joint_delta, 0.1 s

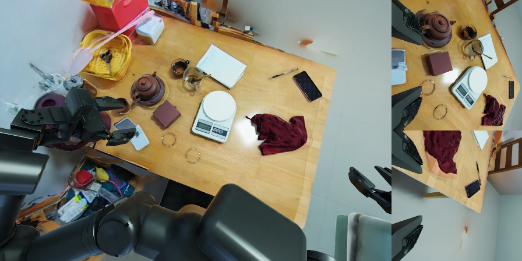R joints 17 -42 -59 -139 -27 81 58, 371 -441 117, 74 32 -59, 38 -93 -4, 82. L joints 74 50 119 -146 70 68 -58, 243 382 194, 51 -37 -78, -64 -77 -5, 82. Camera 172 120 700, 20 8 -98, 34 -94 -1

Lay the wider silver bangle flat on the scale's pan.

L546544495442469500491500
